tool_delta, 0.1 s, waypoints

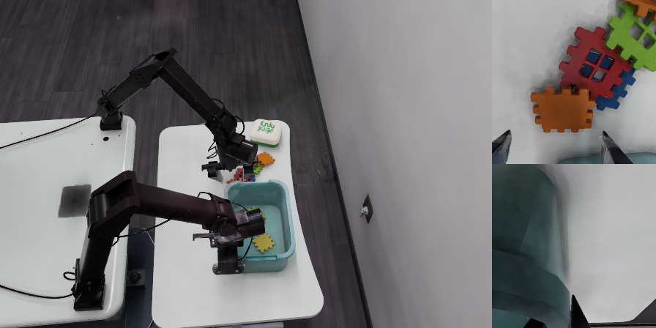R -50 1075 593, -2 92 39, -100 -1 -5, 14. L -40 1134 832, 9 100 2, 99 -9 6, 67. Camera 1184, 0 79 62, 100 0 0

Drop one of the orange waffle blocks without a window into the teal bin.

R503500501500502500496 L499503528501500500502
